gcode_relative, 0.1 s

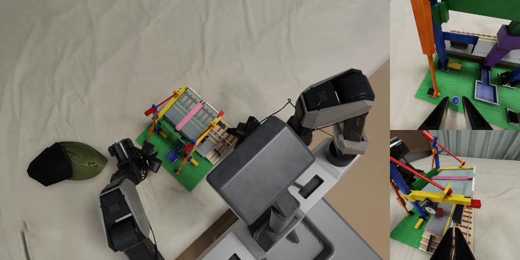R 267 -107 162, 67 25 -70, 35 -94 0, 3. L 408 133 57, 18 -47 -86, -93 -36 0, 20. Camera 207 104 1060, 15 -14 -98, -67 -74 0

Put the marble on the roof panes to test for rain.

T1 G91 G1 X0.0 Y0.0 Z0.0 A0.0 B0.0 C0.0 S1.3
T2 G91 G1 X0.0 Y0.0 Z0.0 A0.0 B0.0 C0.0 S19.2
